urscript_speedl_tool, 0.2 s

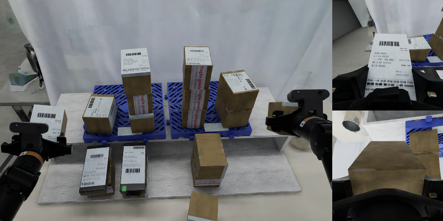R 349 489 455, 16 61 78, -98 6 16, 77. L -344 536 431, -20 42 89, 97 22 11, 78. Camera 828, 0 71 71, 100 0 0

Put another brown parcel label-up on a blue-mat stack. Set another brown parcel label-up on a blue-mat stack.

speedl(in_tool([0.010, -0.003, 0.005, 0.01, 0.04, 0.00]), a=5) # right
rq_move(103) # right
speedl(in_tool([-0.008, 0.002, 0.000, 0.02, 0.00, 0.01]), a=5) # left
rq_move(102) # left
